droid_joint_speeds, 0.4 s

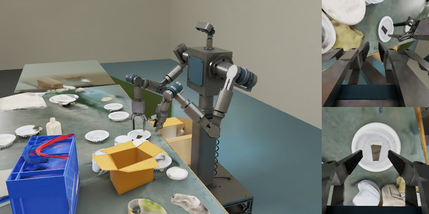R joints 147 -103 -107 -59 8 116 147, 459 -109 65, 0 0 -100, -83 56 0, 69. L joints -114 -80 120 -115 -55 101 -54, 410 119 166, -2 -62 -79, -2 -79 62, 26. Camera 942 1680 908, -32 -88 -34, -94 34 0

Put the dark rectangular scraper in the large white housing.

[0.08, -0.02, 0.03, -0.04, 0.00, 0.12, 0.01, 0.00, 0.00, 0.00, 0.00, 0.00, 0.00, 0.00, 0.00, 0.70]
